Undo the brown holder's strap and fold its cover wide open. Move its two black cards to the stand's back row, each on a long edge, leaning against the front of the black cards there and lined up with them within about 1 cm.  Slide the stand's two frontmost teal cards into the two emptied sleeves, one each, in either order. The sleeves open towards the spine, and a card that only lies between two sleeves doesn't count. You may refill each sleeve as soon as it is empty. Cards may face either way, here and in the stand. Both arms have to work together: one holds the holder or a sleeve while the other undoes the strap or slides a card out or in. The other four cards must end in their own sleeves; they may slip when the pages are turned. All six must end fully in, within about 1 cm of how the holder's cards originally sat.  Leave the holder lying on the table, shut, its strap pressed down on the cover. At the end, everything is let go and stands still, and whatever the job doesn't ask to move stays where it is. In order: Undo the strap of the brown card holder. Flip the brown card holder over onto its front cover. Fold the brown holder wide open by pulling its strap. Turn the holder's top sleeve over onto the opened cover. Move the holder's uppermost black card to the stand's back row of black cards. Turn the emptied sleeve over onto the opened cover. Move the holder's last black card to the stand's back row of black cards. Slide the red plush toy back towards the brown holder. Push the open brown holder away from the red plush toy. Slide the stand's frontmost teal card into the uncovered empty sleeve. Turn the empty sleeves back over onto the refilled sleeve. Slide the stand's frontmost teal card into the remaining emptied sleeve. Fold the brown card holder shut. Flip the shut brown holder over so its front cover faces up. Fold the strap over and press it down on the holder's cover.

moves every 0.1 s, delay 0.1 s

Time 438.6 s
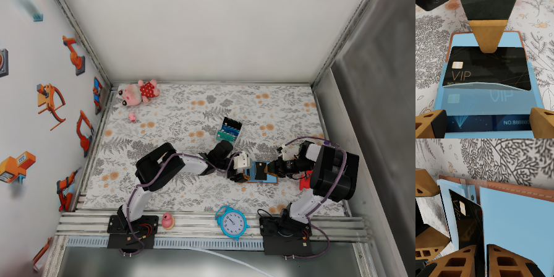C561 R559736334425566508566575490006 L542735334587550495495499400065

R508501499500502497500
R505501499500501497500
R504501499500500497500
R504501499500500497500
R504501499500500497500
R504501499500500497500
R504501499500500497500
R504501499500500497500
R504501499
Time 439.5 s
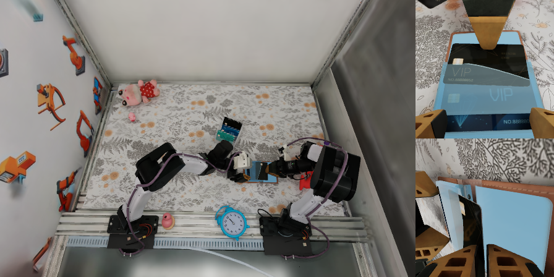C561 R561736334426567509566575489006 L542735334587550495495499400065

R503501499
R502500500
R502500500
hold
hold
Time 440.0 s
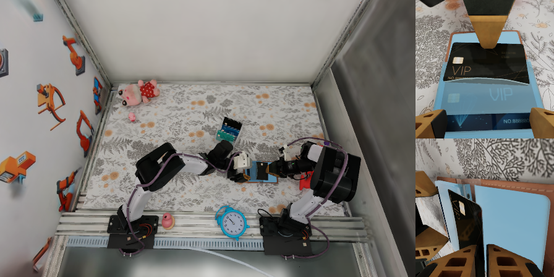C561 R561736334426567509566574489006 L542735334587550495495499400065

R506500499500503500500
R511500498500507501500
R510500498500506501500
R508501497499505501500
R505502496499504501500
R506501496499505501500
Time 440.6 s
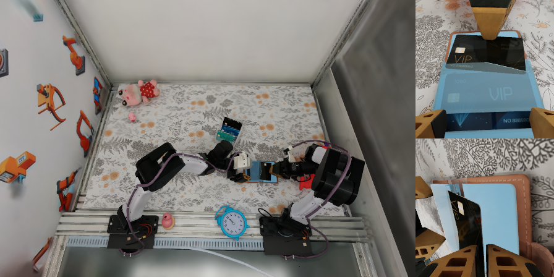C561 R565736333428567515565574483005 L542735334587550495495499400065

R507501496499505501500
R507500497500505501500
R506499498501505501500
R506500498501504501500
R504500499
